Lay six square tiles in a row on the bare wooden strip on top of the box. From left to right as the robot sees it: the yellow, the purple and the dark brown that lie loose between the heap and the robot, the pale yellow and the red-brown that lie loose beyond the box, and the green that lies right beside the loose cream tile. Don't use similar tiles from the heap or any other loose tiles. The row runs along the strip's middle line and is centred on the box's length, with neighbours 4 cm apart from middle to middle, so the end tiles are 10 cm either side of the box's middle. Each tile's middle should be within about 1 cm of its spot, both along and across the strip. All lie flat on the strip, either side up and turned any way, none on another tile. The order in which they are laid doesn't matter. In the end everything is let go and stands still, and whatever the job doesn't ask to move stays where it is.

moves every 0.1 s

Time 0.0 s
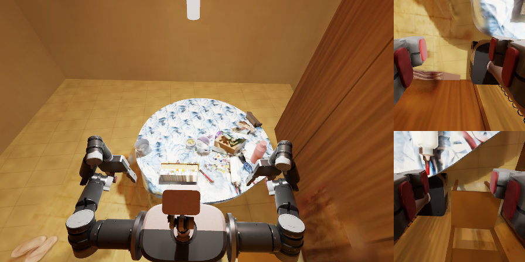C551 R593767363497600501600503498106e616715339 L386766369501600500600499497106e362713347

L505500502e502500501
L518502506499500498500e508499504
L534504513498499495500e515499507
L548504520499499494500e522497509
L556505526500499494500e528495511
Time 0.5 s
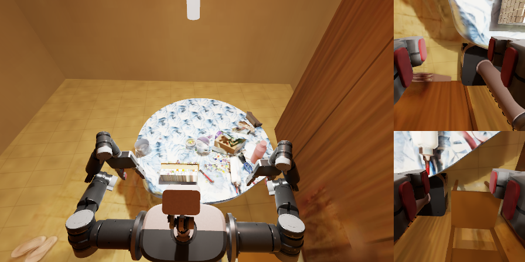C551 R593767363497600501600503498105e616715339 L403767376509600499600491500106e370711350

L561506532501499495500e533493511
L562506538503499497500e538490510
L560506543506499499500e540489508
L556506547509500501500e541487506
L549504549511501503500e541486503
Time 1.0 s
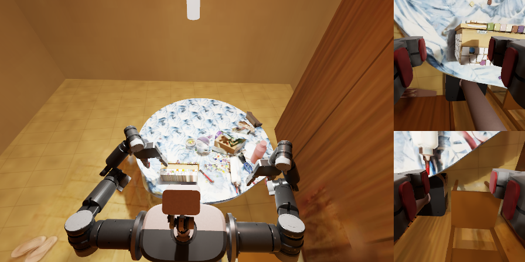C551 R593767363497600501600503498105e616715339 L435770400513598512599487501106e390705354

L541501549513502505500e540485500
L535496547514503506500e537486498
L528493541513504507500e533486496
L522491534512504507500e528488495
L517491526509503505500e520492496
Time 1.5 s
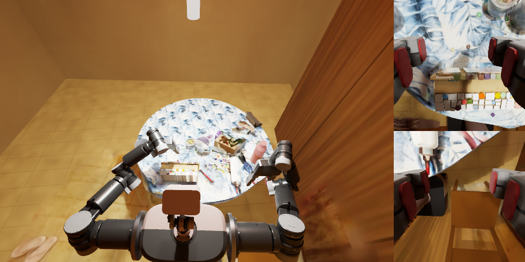C551 R593767363497600501600503498105e616715339 L452766423505594535600497494106e406699352

L510494514505502503500e512495497
L503498504e503499499
hold
hold
L501502499
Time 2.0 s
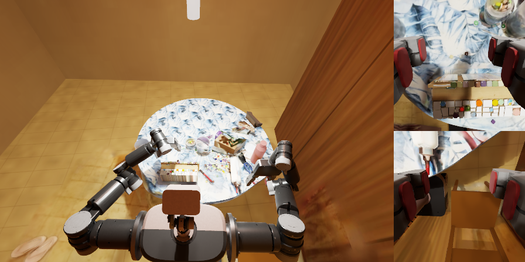C551 R593767363497600501600503498105e616715339 L453765426503592538600499493106e409697351

L501502499
hold
hold
L503509502e501504500
L510531507500499500500e507512498
L516556512500497500500e514520495
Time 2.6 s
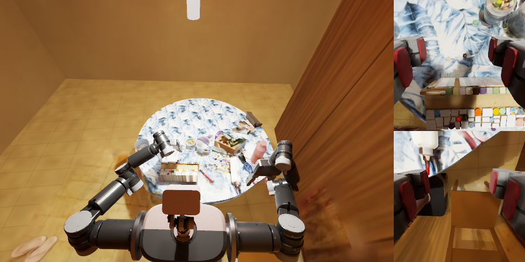C551 R593767363497600501600503498105e616715339 L457774429503592539600499494106e411700351

L518570512500497500500e519523492
L515570509501498501500e519523491
L511559504502500501500e516520491
L507536501e508514494
L502514500e506502497
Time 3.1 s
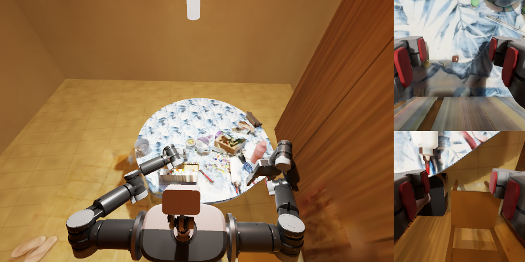C551 R593767363497600501600503498105e616715339 L463803432502591541600500496106e419710347

L500502499
hold
hold
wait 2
L499503500500500500460
L498505501500500500460
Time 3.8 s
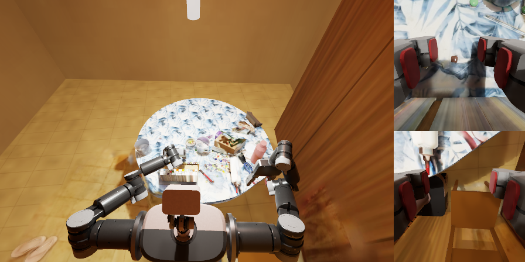C551 R593767363497600501600503498105e616715339 L464803432502591541600499496067e419710346

L497505500500500500460
L498504500500500500462
L499505500e505504496
L499504500e506504496
L501503498
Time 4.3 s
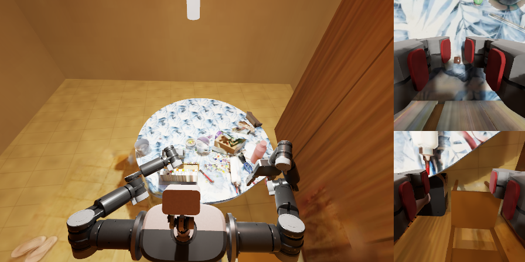C551 R593767363497600501600503498105e616715339 L462805433502591541600500496028e419713346

L500502500
L500503500
L500503500
L500502499
L500502499
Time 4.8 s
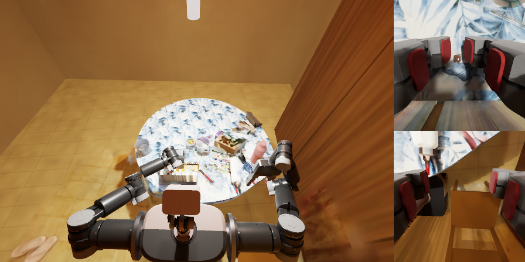C551 R593767363497600501600503498105e616715339 L462806432502591541600500496027e419713346

L499502499
L499502498
L499502498
L499501498
L499501499
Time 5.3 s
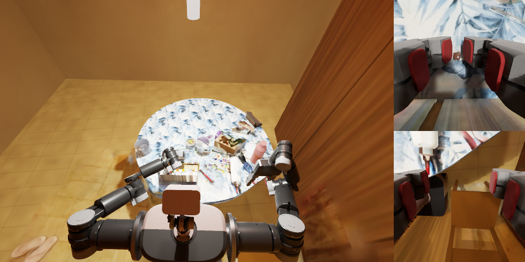C551 R593767363497600501600503498105e616715339 L462807431503591541600499495024e418715346

L499501499
L499501498
L499501498
L499501498
hold
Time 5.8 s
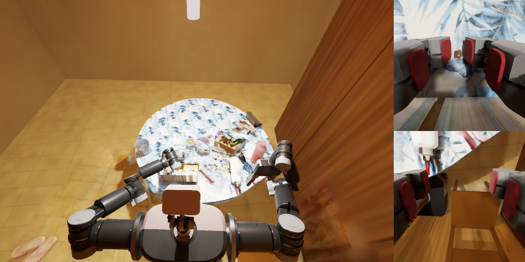C551 R593767363497600501600503498105e616715339 L462807431503591541600499495027e417717346

hold
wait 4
L500501500
L500502500500500500486
L500503500500500500487
hold
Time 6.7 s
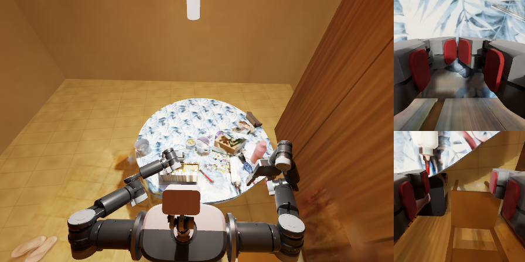C551 R593767363497600501600503498105e616715339 L462808431502591541600499495011e416717346

hold
L500497500
L500495500
L500493500
L500491500
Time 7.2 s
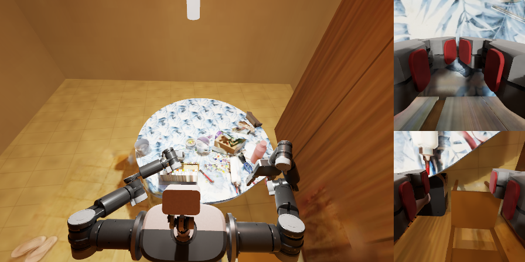C551 R593767363497600501600503498105e616715339 L462807430502591541600500496013e416717346

L500489500
L501487500
L501481500
L501475500501502500500
L503470498502503500500
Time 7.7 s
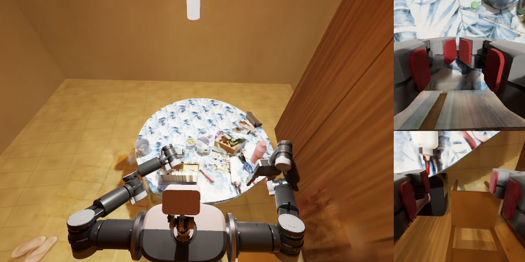C551 R593767363497600501600503498105e616715339 L462796430503591542600500494013e415714347

L505467495501503500500
L507467492501503500500
L510467490502503499500
L513471487501503499500
L515473485501503500500
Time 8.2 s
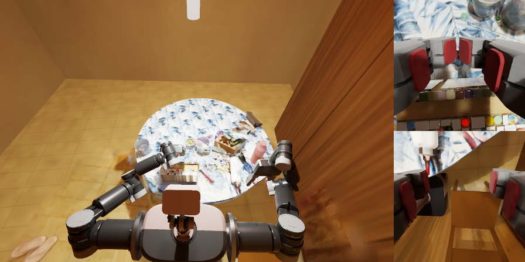C551 R593767363497600501600503498105e616715339 L466779424505590543599500489013e415711348

L514478485501503500500
L514483485501503500500
L507491492
L503498499
hold
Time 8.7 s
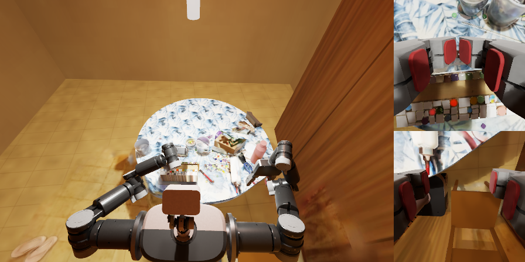C551 R593767363497600501600503498105e616715339 L470773419506590544599500486013e418709347

hold
hold
L504499495501501500500e500504499
L515499484502505500500e503511497
L527499472503509500500e506517494
L531498464504510500500e508519492
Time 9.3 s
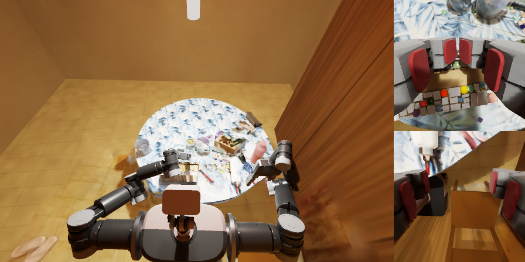C551 R593767363497600501600503498105e616715339 L478773411510588547597501477013e419713346

L529498464503509499500e508518491
L519499475502506499500e505512494
L508500490e501505498
hold
hold
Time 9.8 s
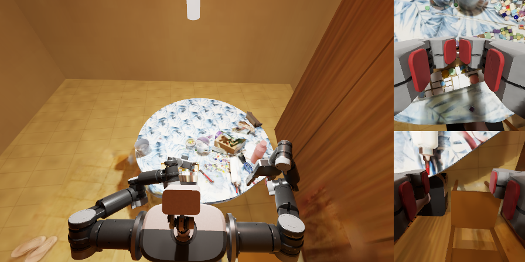C551 R593767363497600501600503498105e616715339 L485772402515587548595500470013e421718343

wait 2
L502504501
L504509502
L503510501
L501510500
L500507500
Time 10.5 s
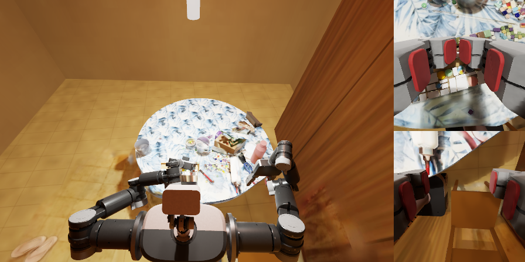C551 R593767363497600501600503498105e616715339 L486776402515587548595500470013e421720343

L499504500
L500502500
hold
L500500500500500500509e503505496
L500500500500500500509e504505496
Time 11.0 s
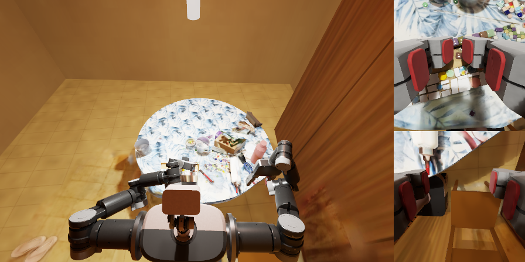C551 R593767363497600501600503498105e616715339 L485777403515586548595501470019e421721342

hold
hold
L500496500
L500491500
L500485500
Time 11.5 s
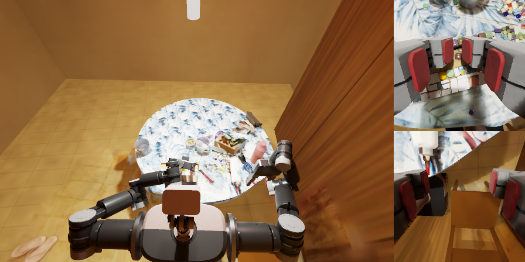C551 R593767363497600501600503498105e616715339 L485774403515586548596500470020e422720342

L500482500
L498479503499500500540
L495477505498499500540
L490478508498499500530
L486481511498499500520
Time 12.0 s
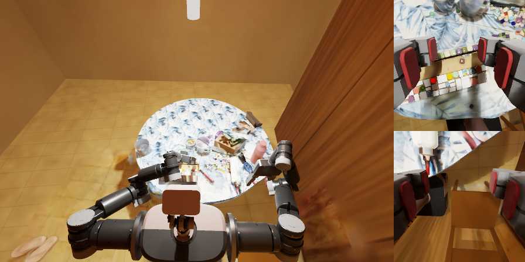C551 R593767363497600501600503498105e616715339 L483763405514588546596499471077e424711344

L492490507499499500506e492487507
L498497502e494494505
hold
hold
hold
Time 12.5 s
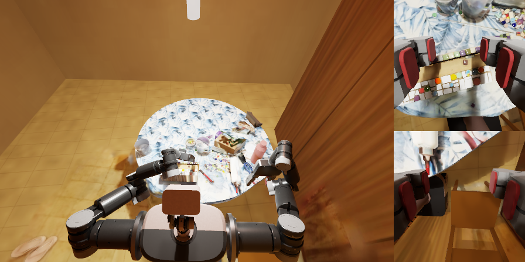C551 R593767363497600501600503498105e616715339 L481762406514588545596499471079e422708345

hold
hold
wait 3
L494506506499500501500e496501502
L478521520496498503500e488500506
L458535533493495503500e479498510
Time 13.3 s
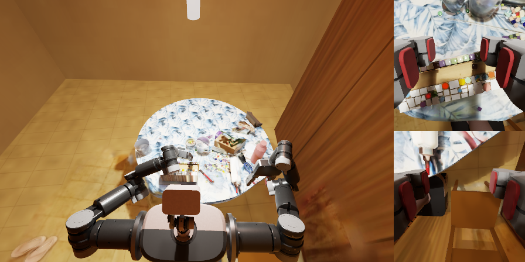C551 R593767363497600501600503498105e616715339 L475768412511590542596501473080e419707347

L446539538492493502500e473497511
L447535533493493501500e476495509
L464521521495495500500e484496506
L486507508e494498502
L498501501
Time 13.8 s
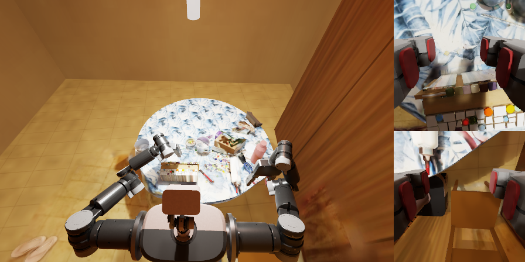C551 R593767363497600501600503498105e616715339 L456780425506594534598501482080e410706350

hold
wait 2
L497515504e497507500
L488547513499499499500e493519499
L478570516498499500500e491526497
L479558509e494520497
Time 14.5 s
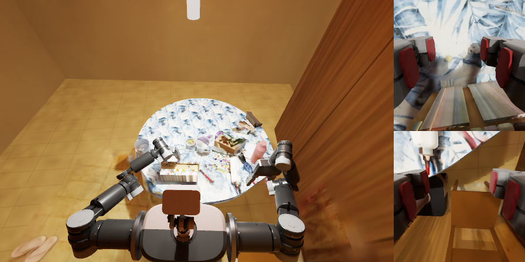C551 R593767363497600501600503498105e616715339 L452800429507594533598499482080e408713350

L490525502e498508499
L498505499
hold
hold
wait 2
L498501501500500500460
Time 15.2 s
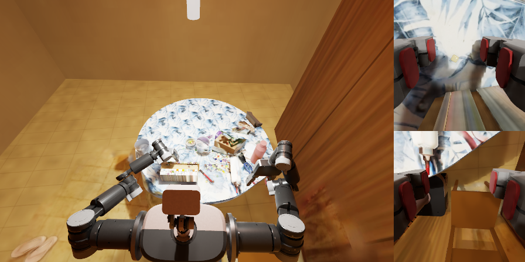C551 R593767363497600501600503498105e616715339 L450804430506594532598499482063e406716350

L496503502500500500460
L497503501500500500486
L499503500500500500492
L500504500500500500506
L500502500
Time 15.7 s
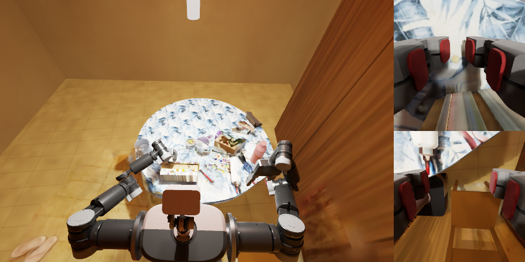C551 R593767363497600501600503498105e616715339 L450805430507594532598499482031e406716350

L500502499
L500503500
L500503500
L499502499
L499502499
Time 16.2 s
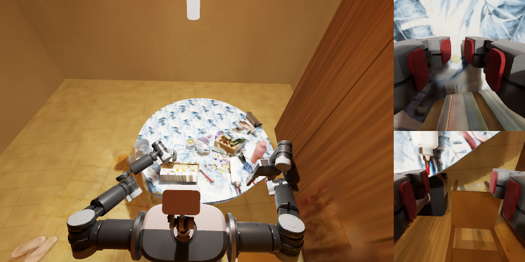C551 R593767363497600501600503498105e616715339 L449807430507594532598499482027e406717349

L500502499
L499501498
L499501498
L499501499
L499501499
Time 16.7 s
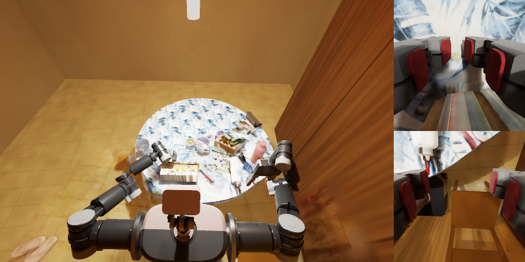C551 R593767363497600501600503498105e616715339 L449807429507594532598499481028e405719349

L499501498
L499501498
L499501498
hold
L500500499
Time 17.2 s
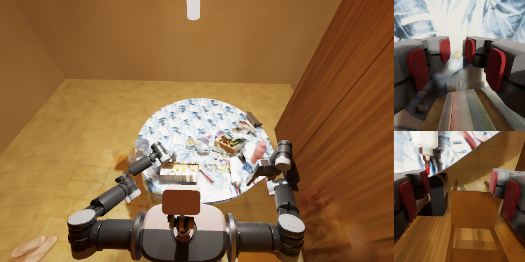C551 R593767363497600501600503498105e616715339 L448808429507594532598499481030e404720349

L500500498
hold
hold
hold
hold
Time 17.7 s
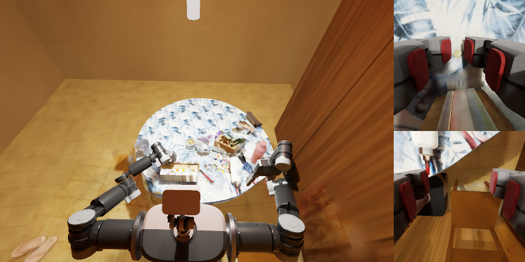C551 R593767363497600501600503498105e616715339 L448808428507594532598499482027e403721349

hold
hold
hold
hold
hold
L500499501
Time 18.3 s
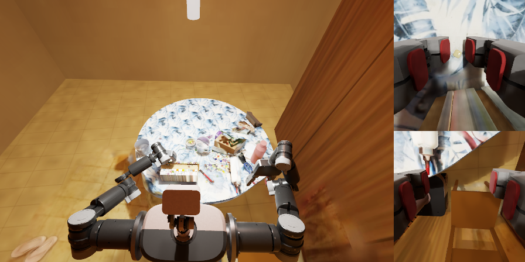C551 R593767363497600501600503498105e616715339 L448808428507594532598499482030e403721349

L500497500
L501498502
L501500505
L500500504
L502499504
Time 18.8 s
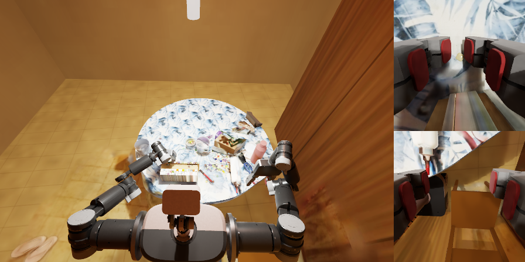C551 R593767363497600501600503498105e616715339 L448807430506594533598500482027e404719349

L502500503
L501500503
L501500503
L501499502
L500500501
